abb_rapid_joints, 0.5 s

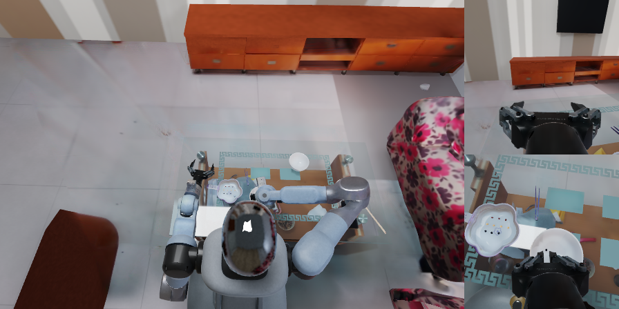R joints 21 47 -82 122 135 -7 67, 369 -90 53, 30 6 -95, 18 -98 -1, 13. L joints 74 -80 -31 -116 -9 25 6, 537 205 147, 95 -16 -28, -16 -99 0, 103. Camera -97 42 1384, 48 1 -88, 3 -100 1
T_ROB_R: MoveAbsJ [21.3,47.3,-82.1,122.5,134.9,-7.3,66.5], vmax, fine, tool0;
T_ROB_R: g_MoveTo 13.2;
T_ROB_L: MoveAbsJ [74.1,-79.6,-31.2,-115.6,-9.1,25.4,6.0], vmax, fine, tool0;
T_ROB_L: g_MoveTo 103.4;

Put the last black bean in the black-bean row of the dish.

T_ROB_R: MoveAbsJ [18.5,49.0,-83.6,118.4,132.3,-6.8,64.2], vmax, fine, tool0;
T_ROB_R: g_MoveTo 13.5;
